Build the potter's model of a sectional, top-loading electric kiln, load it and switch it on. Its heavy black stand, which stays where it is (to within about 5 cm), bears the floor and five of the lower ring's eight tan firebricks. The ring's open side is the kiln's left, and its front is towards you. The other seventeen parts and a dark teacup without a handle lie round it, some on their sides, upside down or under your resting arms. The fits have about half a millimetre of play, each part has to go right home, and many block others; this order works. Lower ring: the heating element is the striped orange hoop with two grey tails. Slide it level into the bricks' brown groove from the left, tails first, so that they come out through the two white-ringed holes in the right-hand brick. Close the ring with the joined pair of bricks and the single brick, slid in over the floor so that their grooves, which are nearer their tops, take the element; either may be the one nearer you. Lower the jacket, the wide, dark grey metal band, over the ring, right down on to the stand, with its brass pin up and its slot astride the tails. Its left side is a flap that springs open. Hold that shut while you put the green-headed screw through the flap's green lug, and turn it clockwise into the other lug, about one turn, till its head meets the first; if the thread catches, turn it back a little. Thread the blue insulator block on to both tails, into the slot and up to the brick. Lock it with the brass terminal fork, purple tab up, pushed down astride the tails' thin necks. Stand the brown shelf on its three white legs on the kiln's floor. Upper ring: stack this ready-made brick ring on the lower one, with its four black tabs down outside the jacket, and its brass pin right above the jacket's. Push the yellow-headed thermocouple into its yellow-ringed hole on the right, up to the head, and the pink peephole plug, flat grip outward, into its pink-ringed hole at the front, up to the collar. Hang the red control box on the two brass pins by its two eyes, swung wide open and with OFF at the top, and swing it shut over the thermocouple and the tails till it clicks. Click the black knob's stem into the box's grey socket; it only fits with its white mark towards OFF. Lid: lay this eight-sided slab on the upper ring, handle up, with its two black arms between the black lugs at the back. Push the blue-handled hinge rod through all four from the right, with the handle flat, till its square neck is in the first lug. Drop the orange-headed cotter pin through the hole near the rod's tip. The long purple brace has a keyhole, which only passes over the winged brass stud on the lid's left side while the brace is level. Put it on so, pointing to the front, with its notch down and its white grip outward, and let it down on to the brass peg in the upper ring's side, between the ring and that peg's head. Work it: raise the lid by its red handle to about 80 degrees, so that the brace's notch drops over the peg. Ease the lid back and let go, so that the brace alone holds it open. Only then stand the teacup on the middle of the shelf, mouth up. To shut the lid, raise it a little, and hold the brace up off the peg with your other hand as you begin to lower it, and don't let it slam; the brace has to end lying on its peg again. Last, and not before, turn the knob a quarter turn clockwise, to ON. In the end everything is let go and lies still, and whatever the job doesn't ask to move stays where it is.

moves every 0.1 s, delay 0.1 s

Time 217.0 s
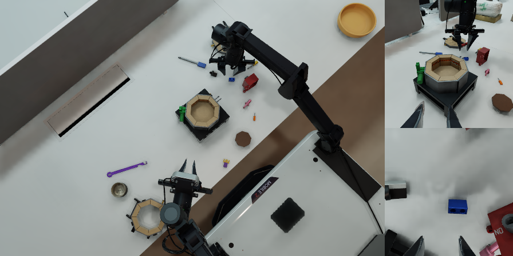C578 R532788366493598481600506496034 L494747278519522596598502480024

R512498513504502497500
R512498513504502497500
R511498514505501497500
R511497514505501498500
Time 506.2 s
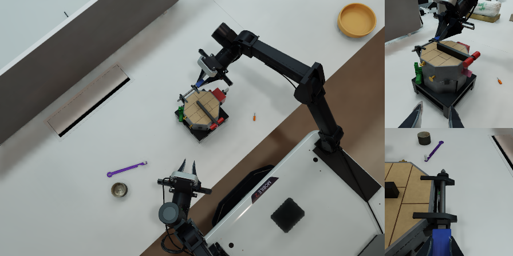C578 R502763347432547443436499577017 L494748278520522595598502479028

R496503493
R496503493
R496503493
R496503494
R496503494
R496503493
R497503493
R496503494
R497502497500499500490
R499501500501500501490
R498501500
R498501500
R498501499
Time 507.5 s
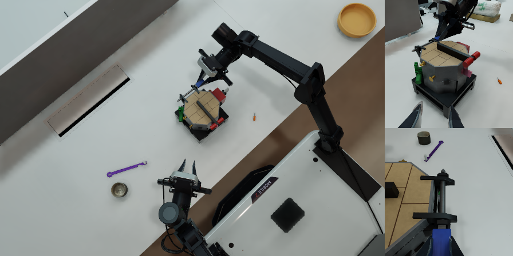C578 R502763347432547444436499577017 L494748278520522595598502479028

R497500498
R497499497500499501490
R496500497
R496500497
R496499496
R496498495
R496499496
R496501496501499500490
R495499495
R495498494500499501490
R495499495
R495500495
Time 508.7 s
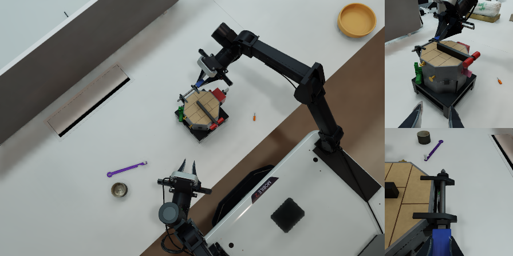C578 R502763347432547444436499577017 L494748278520522595598502479028

R495499494
R494499493
R494499493
R494499493
R494499493
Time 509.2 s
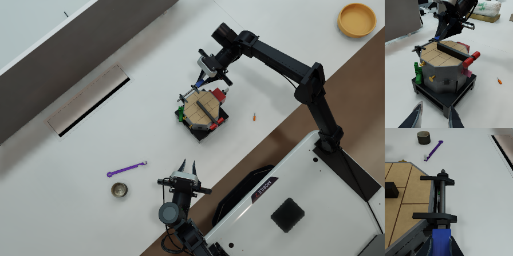C578 R502763347432547444436499577017 L494748278520522595598502479028

R494499493
R494499493
R494499493
R494499494
R494499493
R495499493
R494499494
R496500495
R499500498
R500500499500500500490
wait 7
R499499499
R499498499500499501490
R499498499
R499497499
R499496499
R499496499500499502490
R498496499500499503490
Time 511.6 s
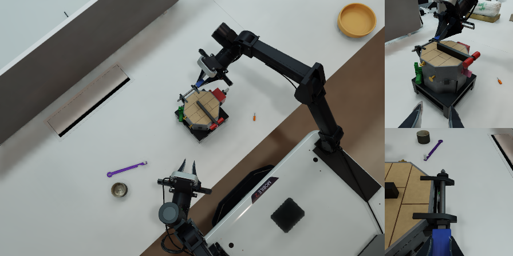C578 R502763347432548444436498577017 L494748278520522595598502479028

R498495500500499503490
R498495500500499503490
R498495500500499503490
R498495500500499503490
R498495500500499503490
R498495500500499503490
R498495500500499503490
R498495500500499503490
R498495499500499503490
R499495499500499503490
R499496500
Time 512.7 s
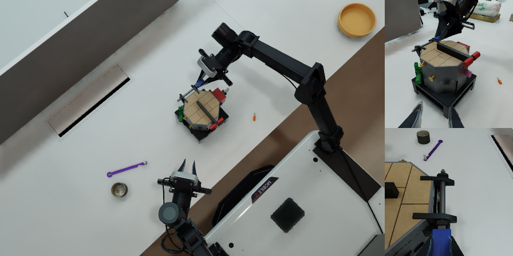C578 R502763347432547444436498577017 L494748278520522595598502479028

R499496500
R500497501
R500497501
R500497501
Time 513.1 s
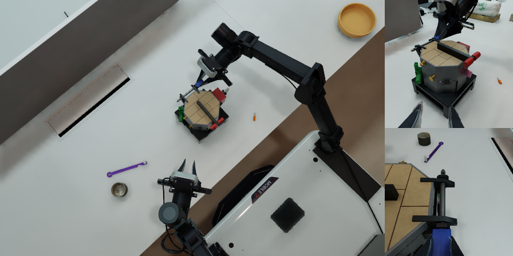C578 R502763347432546444435497576017 L494748278520522595598502479028

R500499500500500500490
R500501500
R499502499499500499490
R499503499499500498490
R499503499
R499503499
R499502499
R499502499
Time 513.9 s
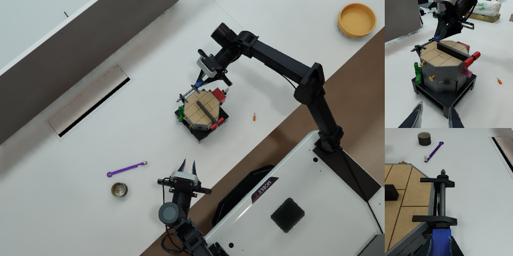C578 R502763347432546443435498576017 L494748278520522595598502479028

R500502499
R500502499
R499502499
R499503499
R500502499
R500502499
R500505499 L511508507496499501500
R500507499500500497490 L522515515492499501500
R500508500500501497490 L526520518489498501500
R501508500500501497490 L514515512492497501500
R501507500500501497490 L514513512492497501500
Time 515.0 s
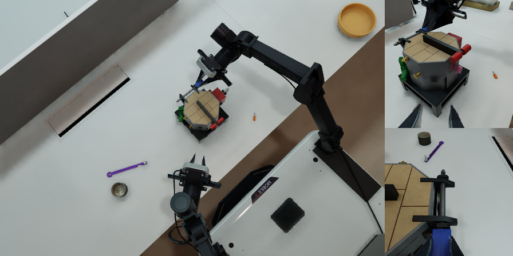C578 R502763347432546443435498576017 L502753282521531593597502478028

R501507500501501497490 L521515516490497501500
R501507500501501497490 L526518518488498501500
R501507500501501497490 L515513512491497501500
R500505499500500497523 L515513512492497501500
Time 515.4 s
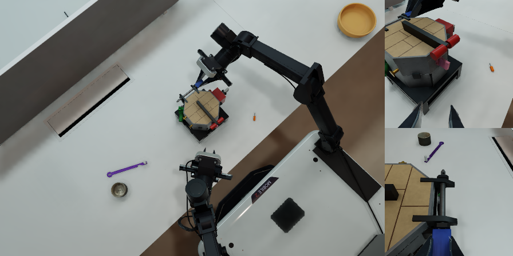C578 R502763347432546443435498576017 L511758288519543588598501478028

R500503499500500498523 L521515515490497501500
R501502499500500498516 L527518517488498501500
R504506505501502497500 L516512511491497501500
R505507506501502496500 L516513511492497501500
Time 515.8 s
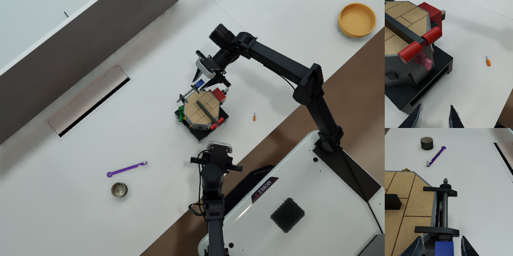C578 R500762345432544442434497575039 L520764293517554582598501479028

R505507506501502496500 L520515515490497501500
R505507505501502496500 L527519518488498501500
R505508505501502496500 L516513511492498501500
R509505509501502496500 L515514511492498501500
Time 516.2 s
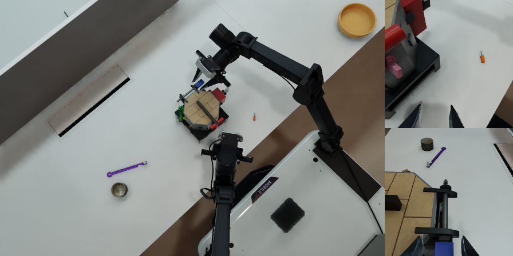C578 R500761345432544441434497575039 L529770298516564575598500480028

R513502513501503496500 L519515515491497502500
R516500515501502496500 L526519517490498502500
R514502513501502496500 L517514510492498501500
R516501511501503496500 L515515511493497501495
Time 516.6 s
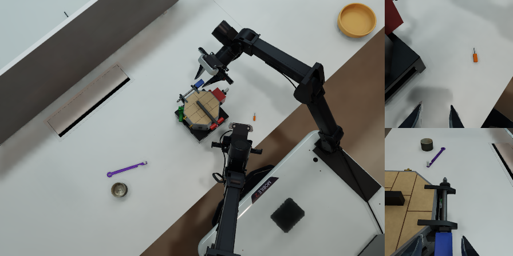C578 R503759348431544442434497575039 L537775303514572568598500481028

R520502512501504495500 L519516515492497502495
R523497513501505495500 L524521518490498502500
R519499512501504495500 L515515510493499501500
R522500508501508495500 L513515510493498501500
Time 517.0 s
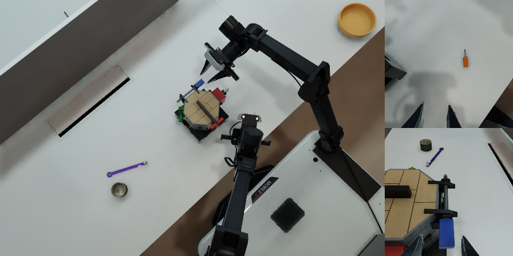C578 R508756351430544444436497577039 L545782309512579560598499482024

R529500506500513495500 L518516515492498502500
R530496509502515496500 L522520517492498502500
R532495514503519496500 L521522514491499502500
R536498513501521495500 L519521515492498502500
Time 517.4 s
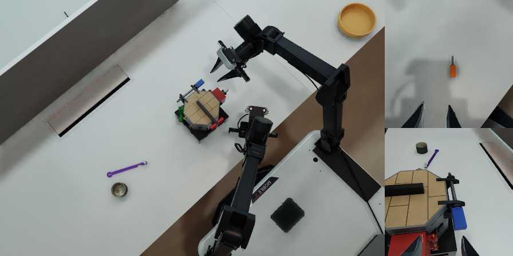C578 R519752350423543454448498585039 L554789316510585552599499483024

R526500512501517495500 L512514510494498502500
R526499514501518495500 L504507502497499502500
R533502513500521494500 L498501499
R526502513501517495500 L497499499
